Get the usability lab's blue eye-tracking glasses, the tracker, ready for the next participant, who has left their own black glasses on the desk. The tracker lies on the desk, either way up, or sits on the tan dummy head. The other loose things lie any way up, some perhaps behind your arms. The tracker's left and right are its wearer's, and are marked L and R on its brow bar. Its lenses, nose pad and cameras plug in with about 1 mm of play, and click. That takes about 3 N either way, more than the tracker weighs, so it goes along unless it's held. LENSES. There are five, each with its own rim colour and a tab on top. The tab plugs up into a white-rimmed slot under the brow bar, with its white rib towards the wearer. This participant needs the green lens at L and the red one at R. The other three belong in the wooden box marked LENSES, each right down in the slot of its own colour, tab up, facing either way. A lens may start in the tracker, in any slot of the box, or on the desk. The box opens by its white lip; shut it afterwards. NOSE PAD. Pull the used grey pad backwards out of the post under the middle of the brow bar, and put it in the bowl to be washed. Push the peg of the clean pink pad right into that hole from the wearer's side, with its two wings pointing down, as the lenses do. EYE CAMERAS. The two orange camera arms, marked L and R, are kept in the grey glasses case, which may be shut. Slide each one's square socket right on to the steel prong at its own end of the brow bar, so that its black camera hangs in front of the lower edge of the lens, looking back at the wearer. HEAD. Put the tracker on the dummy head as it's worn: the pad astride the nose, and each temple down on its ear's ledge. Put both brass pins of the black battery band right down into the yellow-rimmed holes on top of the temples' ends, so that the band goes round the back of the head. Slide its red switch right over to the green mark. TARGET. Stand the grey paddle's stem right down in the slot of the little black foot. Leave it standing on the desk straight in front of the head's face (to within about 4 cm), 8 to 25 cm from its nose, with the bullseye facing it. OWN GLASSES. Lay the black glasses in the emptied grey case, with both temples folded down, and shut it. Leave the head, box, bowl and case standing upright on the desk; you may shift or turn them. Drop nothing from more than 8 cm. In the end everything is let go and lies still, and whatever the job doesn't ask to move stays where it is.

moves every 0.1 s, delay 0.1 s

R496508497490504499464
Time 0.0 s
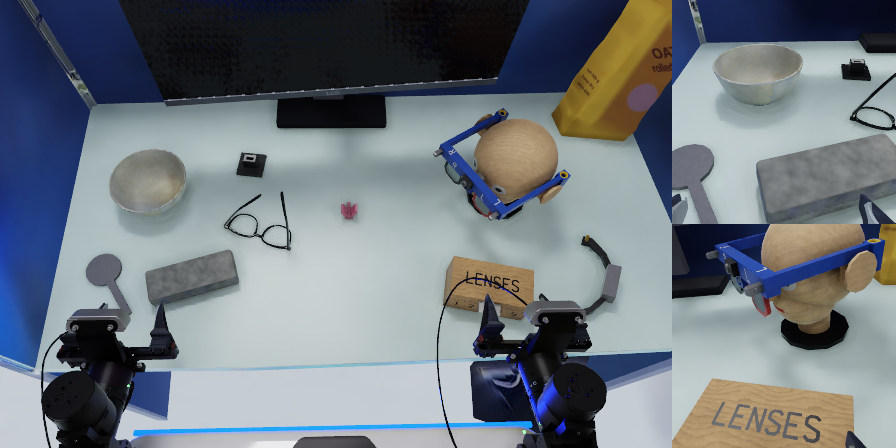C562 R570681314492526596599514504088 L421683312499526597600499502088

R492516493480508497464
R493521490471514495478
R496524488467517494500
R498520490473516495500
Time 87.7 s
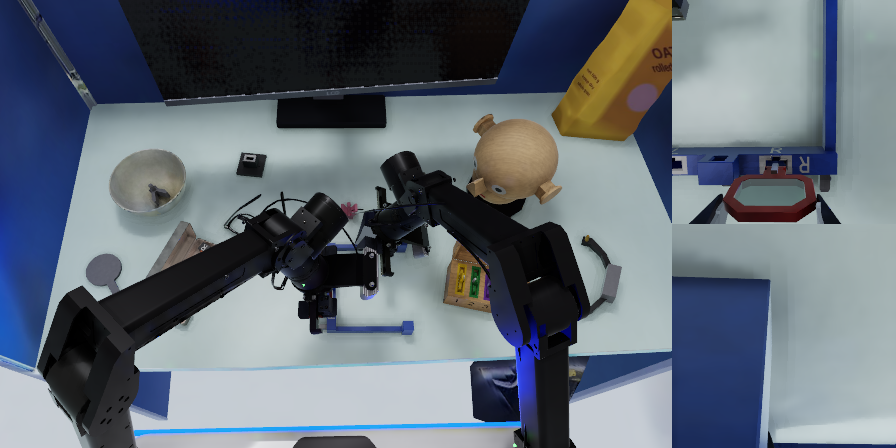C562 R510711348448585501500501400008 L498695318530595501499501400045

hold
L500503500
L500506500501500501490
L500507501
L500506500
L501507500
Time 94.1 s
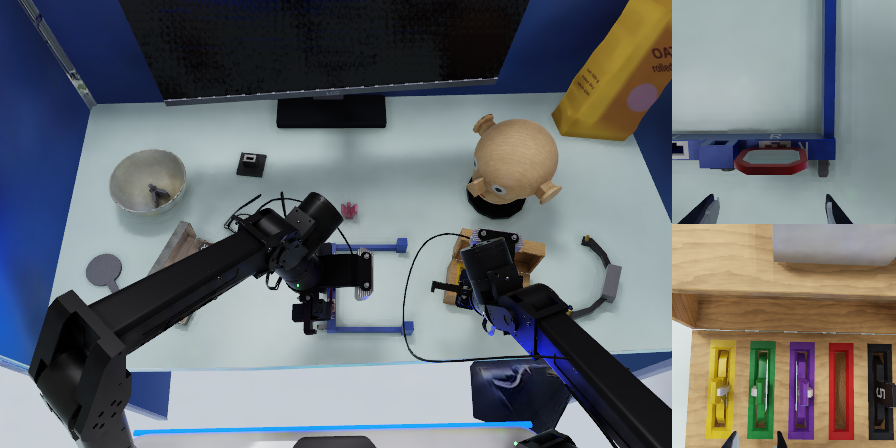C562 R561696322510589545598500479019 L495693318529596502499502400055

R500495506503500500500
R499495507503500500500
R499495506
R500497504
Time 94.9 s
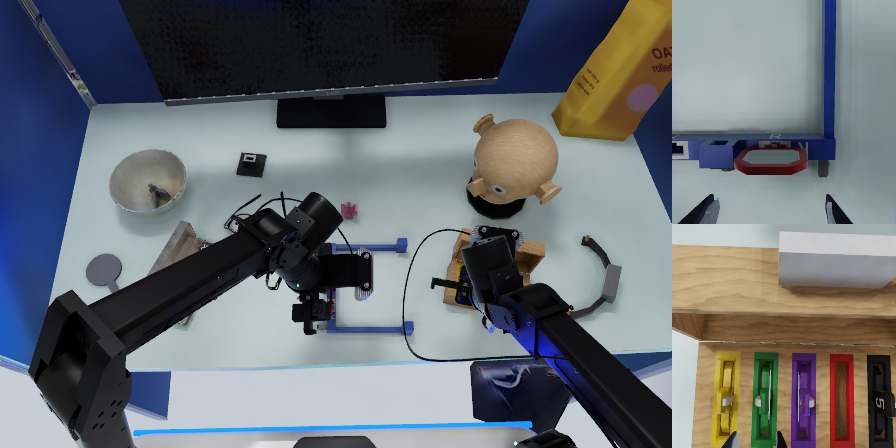C562 R561694324510587548598500479019 L495693318529596502499502400055

hold
R501508505
R503515510
R502518511
R500516509
R499510505
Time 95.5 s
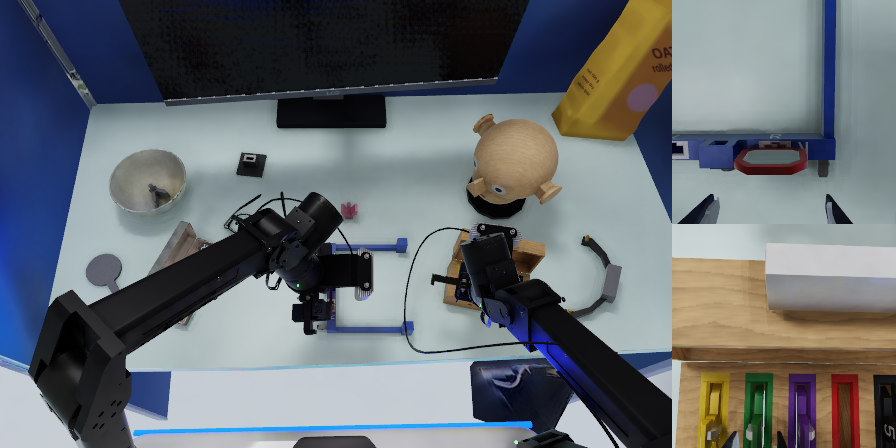C562 R562699327511587548598499478019 L495693318529596502499502400055

R498504501
R498502499
R498502498
R498502498499500502481
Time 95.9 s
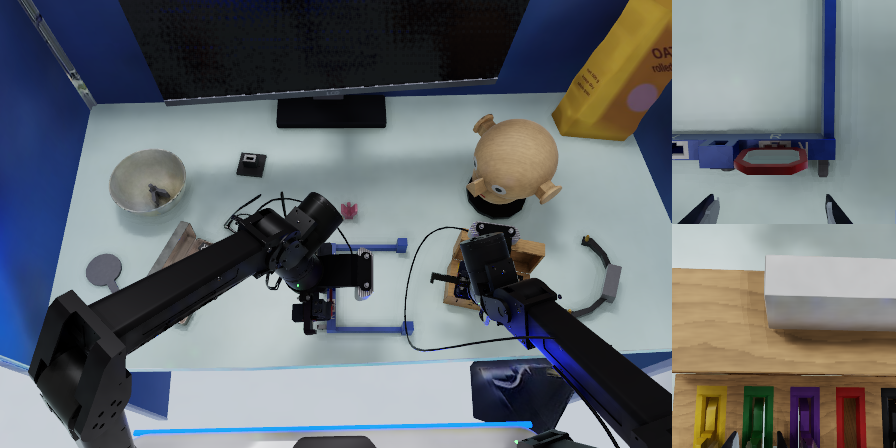C562 R562700329511587548598499478019 L495693318529596502499502400055

R498502498499500502481
R498502498499500501493
R498502499500500501494
R499502499500500501494
R499488499 L499485508496495491500
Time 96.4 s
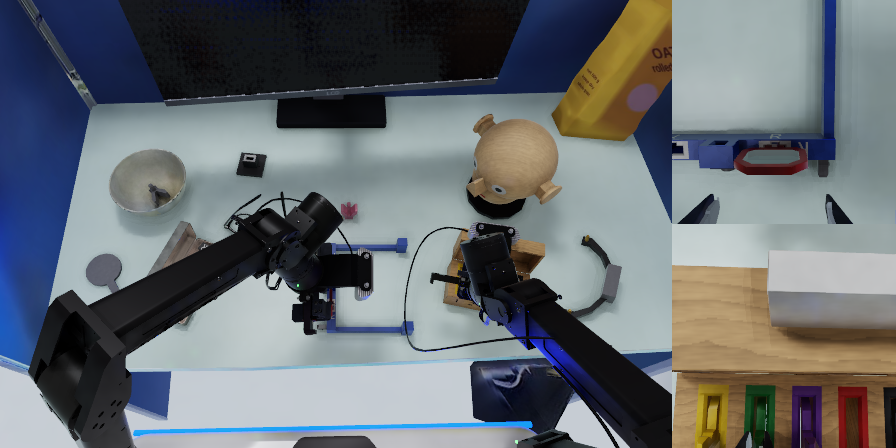C562 R562700328510587548598500479007 L495693318529596502499502400055

R499475498 L499469515492490482500
R498464498501499501494 L500449524489484471500
R497462498502499501494 L502438527486481464500
R480462500508498512494 L503433528484480461500
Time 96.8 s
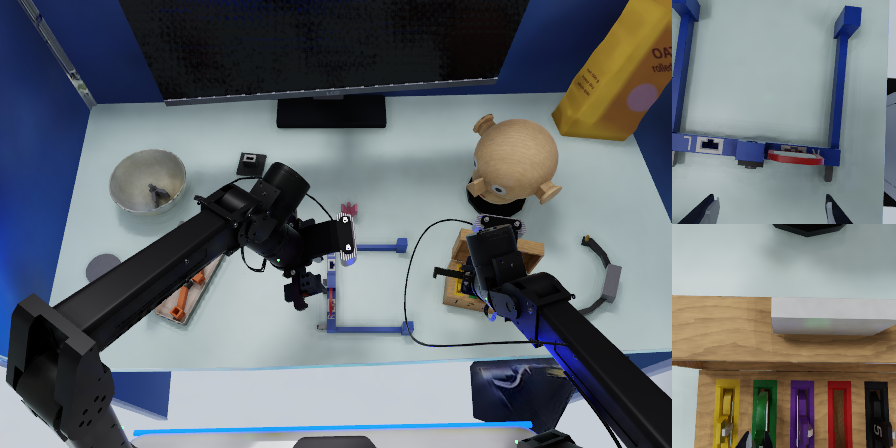C562 R561691328509587549598502479007 L494681324552585498513490401055

R465462502514498523494 L504432529484480460500
R454468509513500534494 L504434527485482461500
R450475516510503540494 L503435527486482462500
R451479519506505543494 L502448522488486470500
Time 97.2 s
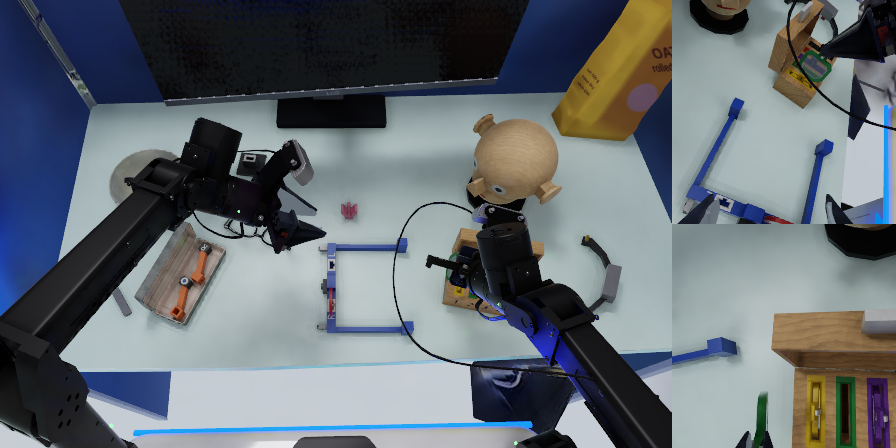C562 R548680329482578560592535483007 L494657336586551505528461412055

R454477521503507544494 L502458518491490477500
R459474522500507544494 L502476510495495487500
R463472522499507544494 L502488504499498495500
R468470521497506544494 L501495501
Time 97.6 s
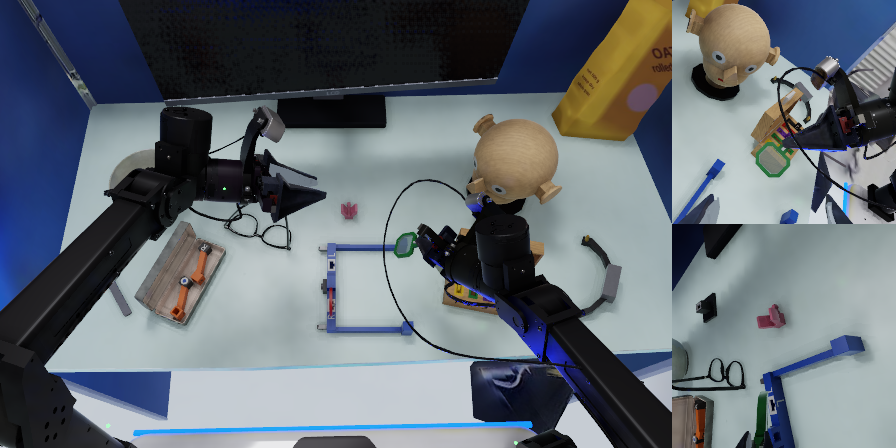C562 R532674336449558563559577476007 L495645341595529512527445421055

R471468520495506544494 L501498501
R475466519493504544494 L500498502
R477464517492502544494 L500498502
R478463513491498543494 L501498501
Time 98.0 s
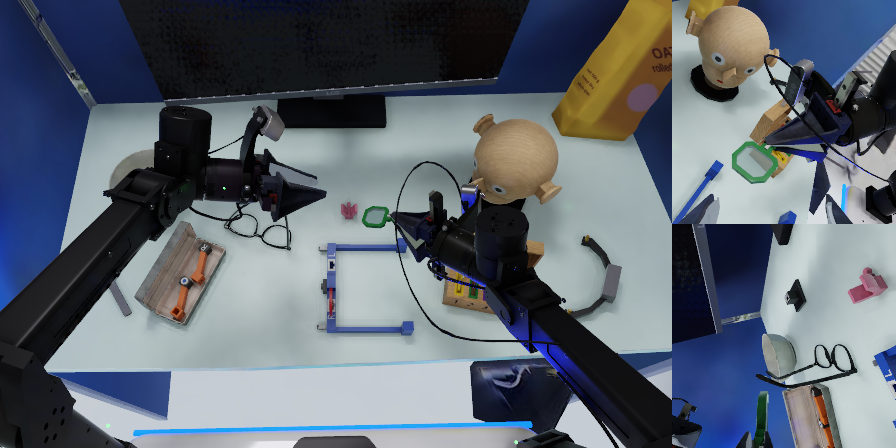C562 R521665342429531563510593465007 L495644341595529512527445421055

R479462510490494543494 L501498501
R479466503490489540494
R478469498491486536494
R480475494494486527494
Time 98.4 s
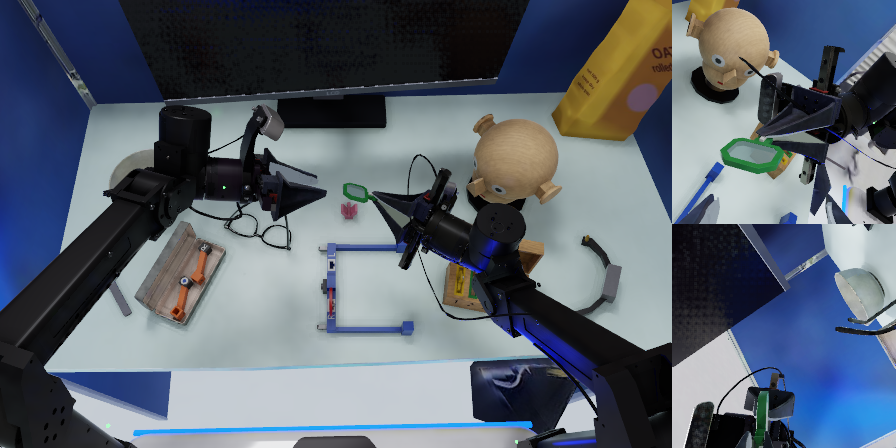C562 R512656346416501554468580449007 L495644341595529512527445421055

R483479492497487520494
R491484495500493511494
R497489498502497505494
R500491501503500502494
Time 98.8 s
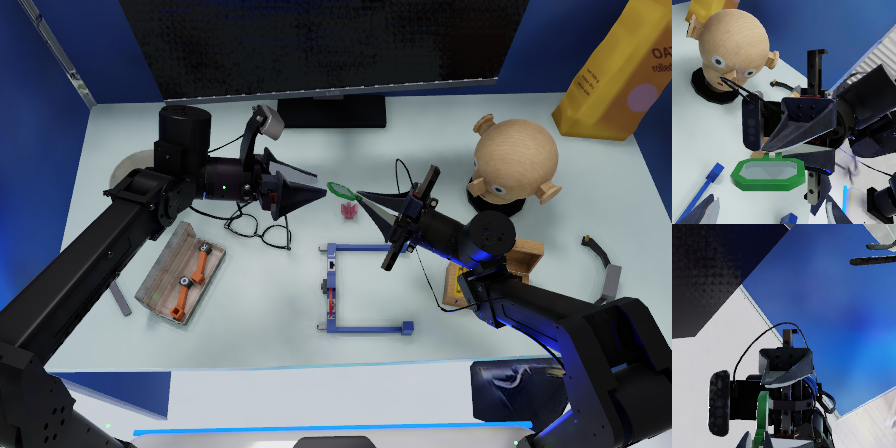C562 R507652343411486543460568439007 L495644342595528513527445421055

R501493501
R501494502
R501494502
R501495502
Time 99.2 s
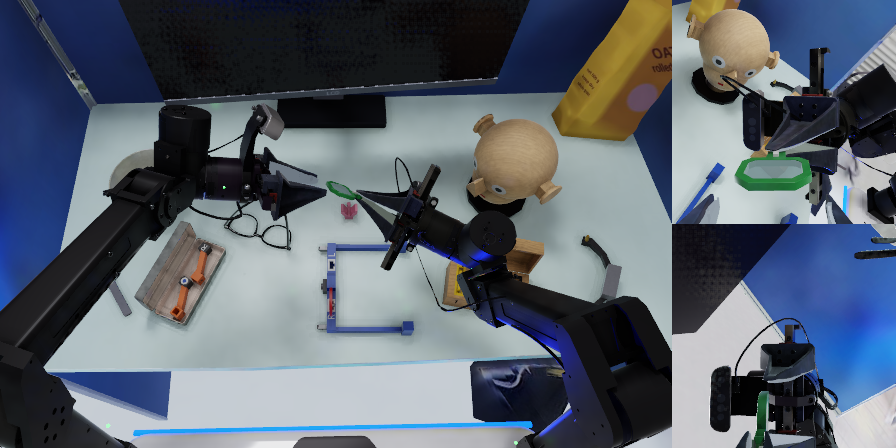C562 R507651343411485542460568439007 L495644342595528513527445421055

R501498501
hold
hold
hold
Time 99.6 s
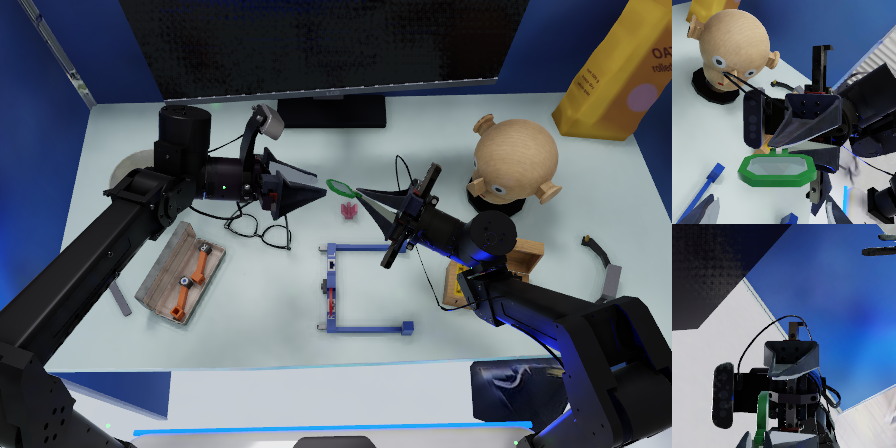C562 R507651343411484542459569440007 L495644342595529513527445421055

hold
hold
L505501500
L509501500
L511502500500500501500
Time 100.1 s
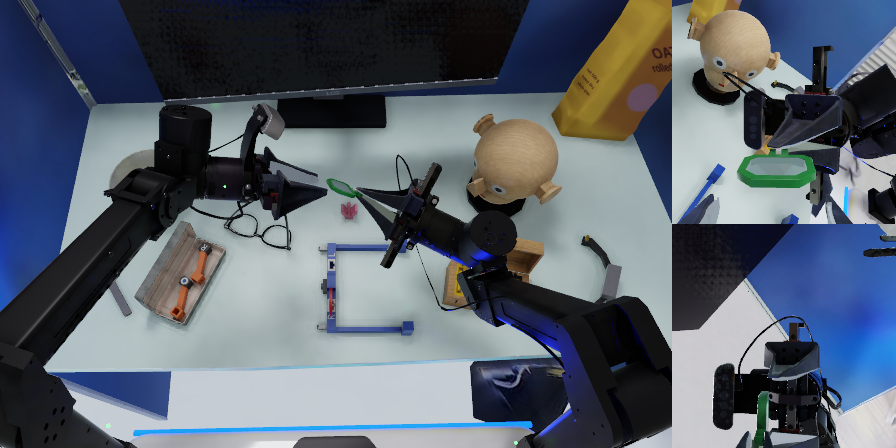C562 R507650343411484543459569440007 L496644342595528513527446420055

L509503501
L508504502
L508504502
L508504501
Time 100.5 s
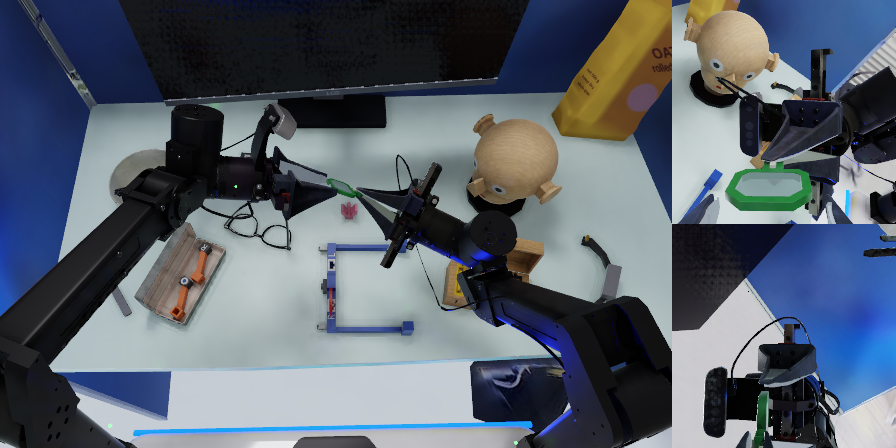C562 R507650343411484543459569440007 L499644342595529513528446420055

L507504501
L505503501
L502503501
L501502501
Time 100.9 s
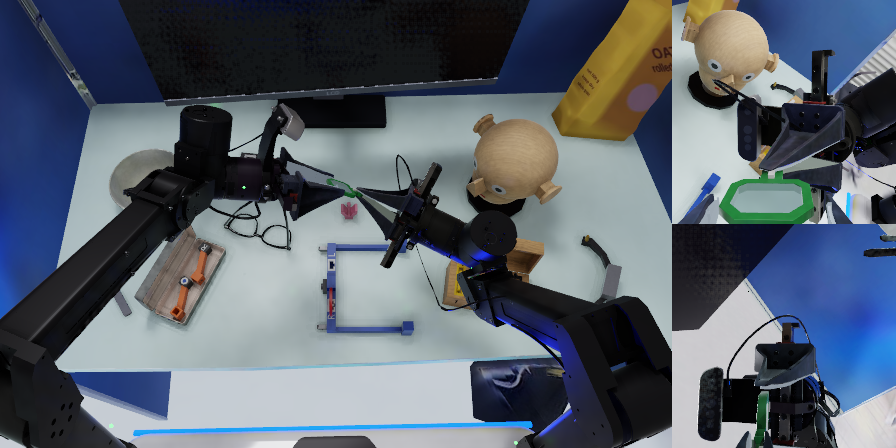C562 R507650343411484543459569441007 L501644342595529513528446420055

L501502501
L501502500500500500460
L501502500500500500460
L501502499500500500460
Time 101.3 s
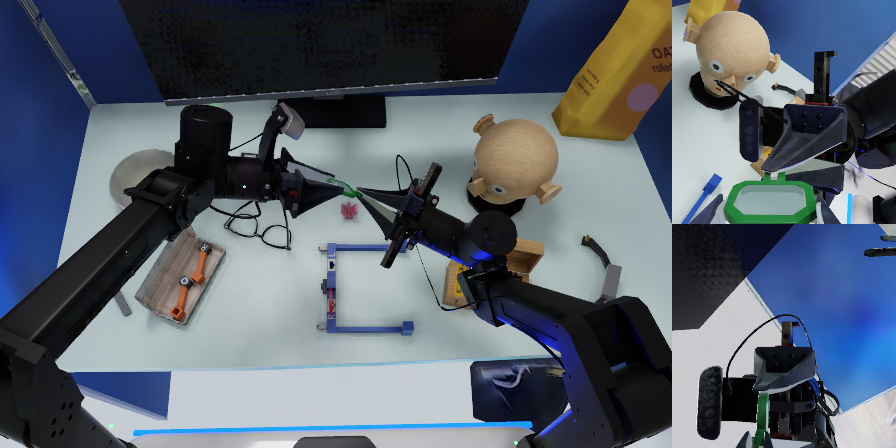C562 R507650343411484543459569441007 L501644342595529514528447420045

L501502499499500500460
L500501499500500500460
hold
hold
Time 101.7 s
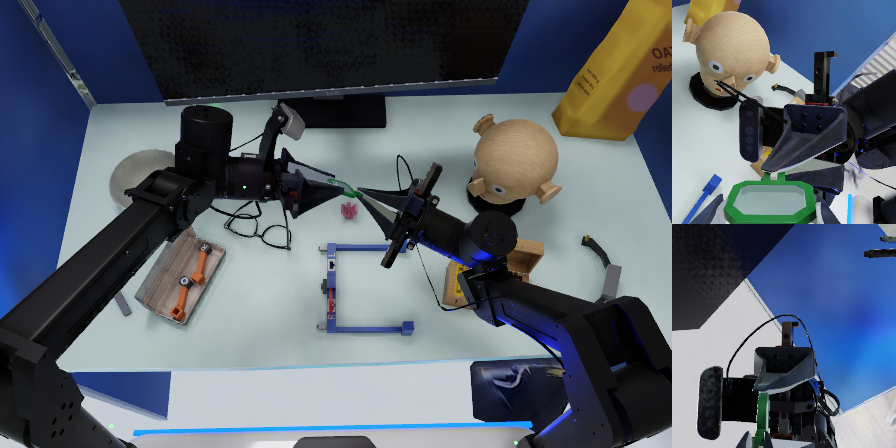C562 R507651343411484543459569441007 L501645342595529514528447420045

hold
hold
R500499500499500500514
R500499500499500500512
R500499500500500500508
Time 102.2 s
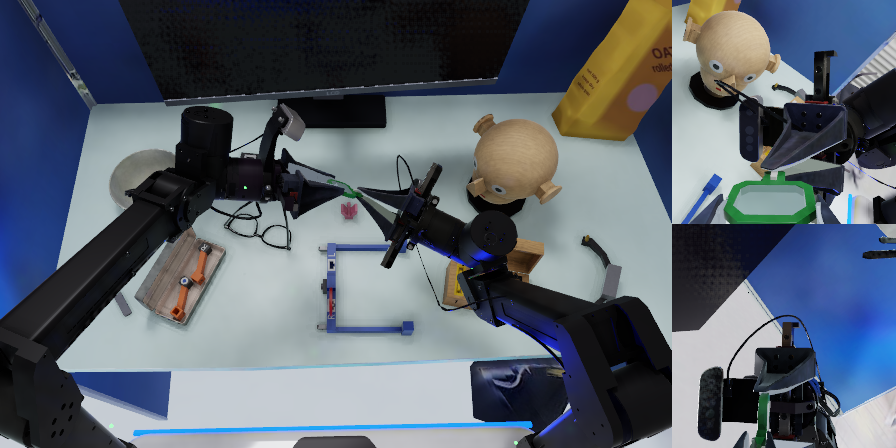C562 R507651344411484543459569440013 L501645342595529514528446420045

hold
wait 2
R510501494
R521504489
R528506485
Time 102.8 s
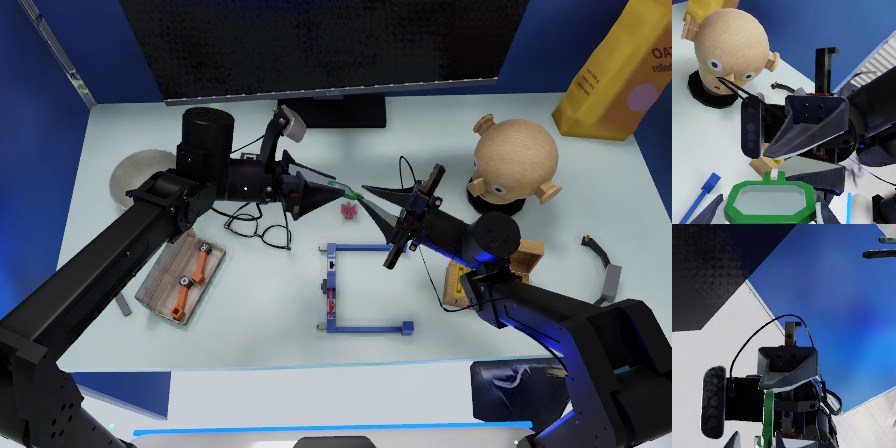C562 R510651343411484544458569441017 L501645342595529513528446420045

R529506483
R525505484 L500510500502503506490
R522504486 L500520499504506512490
R512503491 L499540497507511521490
